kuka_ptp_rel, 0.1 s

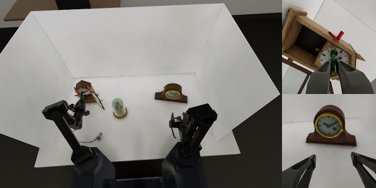R joints 12 8 91 13 -80 2, 251 -284 149, 94 -2 -33, -2 -100 0, 66. L joints 25 34 53 22 -85 -125, 417 400 128, 100 5 -6, 2 55 84, 5. Camera -163 -31 1092, 53 -1 -85, -6 -100 -2

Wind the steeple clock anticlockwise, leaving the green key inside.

R: GRIP(66.4)
L: PTP_REL {A1 0.13, A2 -0.25, A3 0.63, A4 -0.15, A5 -0.25, A6 0.35}
L: GRIP(0.0)
